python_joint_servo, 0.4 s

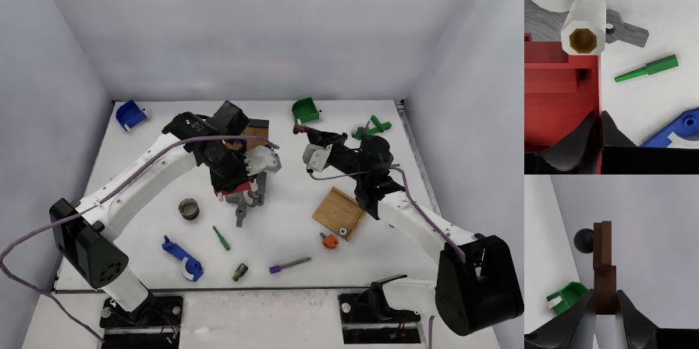R joints 15 75 40 30 -33 -64, 390 -136 247, 67 74 -8, 40 -27 87, 13. L joints -41 98 98 -73 12 38, 254 71 203, 10 -36 -93, -98 -18 -3, 3. Camera -109 9 852, 53 -2 -85, -2 -100 1
right.servo_j([0.256, 1.316, 0.701, 0.523, -0.575, -1.119])
right.gripper.move(0.013)
left.servo_j([-0.714, 1.702, 1.710, -1.270, 0.211, 0.662])
left.gripper.move(0.003)

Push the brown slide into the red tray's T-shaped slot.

right.servo_j([0.364, 1.370, 0.567, 0.703, -0.683, -1.453])
right.gripper.move(0.000)
left.servo_j([-0.709, 1.706, 1.728, -1.276, 0.190, 0.656])
left.gripper.move(0.000)
